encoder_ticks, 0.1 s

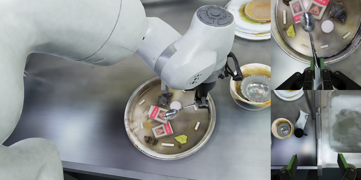R joints -3 -62 -7 -161 -3 125 -7, 346 -353 384, 44 1 -90, 3 -100 0, 88. L joints -61 7 25 -144 10 147 -143, 385 64 88, 5 16 -99, 98 16 7, 14. Camera 4 1 721, 51 35 -78, 20 -94 -28
2017,1343,1968,215,2012,3467,1968,88,1358,2132,2335,413,2166,3724,421,14

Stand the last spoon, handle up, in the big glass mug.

2017,1343,1968,215,2012,3467,1968,88,1364,2111,2342,405,2171,3726,424,0
